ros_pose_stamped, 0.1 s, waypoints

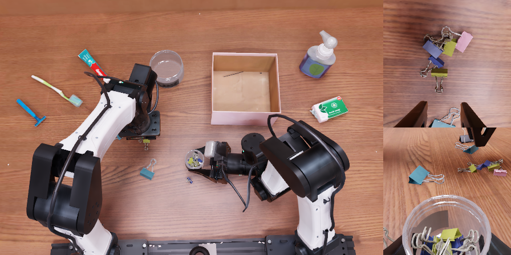R 235 21 31, 17 94 -30, 98 -18 -1, 50. L 303 157 66, -3 -3 -100, 1 -100 3, 28. Camera 25 32 908, 33 0 -94, -3 -100 -1
right_pose: {position: {x: 0.2348, y: 0.0210, z: 0.0306}, orientation: {x: -0.622, y: -0.514, z: -0.450, w: 0.383}}
right_gripper: {position: 0.0500}
left_pose: {position: {x: 0.3030, y: 0.1575, z: 0.0658}, orientation: {x: 1.000, y: 0.003, z: -0.013, w: 0.014}}
left_gripper: {position: 0.0280}

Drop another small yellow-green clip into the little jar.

right_pose: {position: {x: 0.2347, y: 0.0209, z: 0.0306}, orientation: {x: -0.622, y: -0.513, z: -0.451, w: 0.383}}
right_gripper: {position: 0.0445}
left_pose: {position: {x: 0.3049, y: 0.1630, z: 0.0660}, orientation: {x: 1.000, y: -0.007, z: -0.008, w: 0.001}}
left_gripper: {position: 0.0271}
